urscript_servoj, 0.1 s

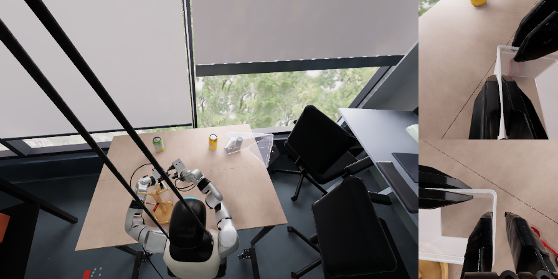R joints -93 -1 35 46 66 60 -12, 368 141 124, 45 56 -70, 70 -70 -12, 13. L joints -33 57 -1 2 -23 34 -51, 362 189 125, 64 -60 -48, -74 -65 -17, 3. Camera -122 -58 1010, 65 2 -76, 4 -100 1
servoj([-1.6273, -0.0114, 0.6175, 0.8059, 1.1479, 1.0437, -0.2108]) # right
rq_move(214) # right
servoj([-0.5726, 0.9873, -0.0122, 0.0384, -0.4092, 0.5858, -0.8950]) # left
rq_move(245) # left

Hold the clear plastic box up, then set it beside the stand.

servoj([-1.6131, -0.0104, 0.6045, 0.7793, 1.1562, 1.0454, -0.2340]) # right
rq_move(212) # right
servoj([-0.5726, 0.9873, -0.0118, 0.0383, -0.4092, 0.5858, -0.8937]) # left
rq_move(255) # left
